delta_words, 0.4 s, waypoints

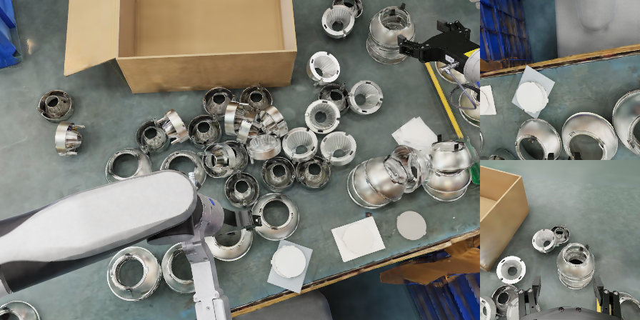R 315 694 451, -30 58 76, 92 -2 39, 69. L -2 805 137, 34 94 5, -92 35 -16, 27. Camera 874, 0 95 31, 100 0 0

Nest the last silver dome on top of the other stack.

L right 6 down 31 away 2 tipaway 0 open 1
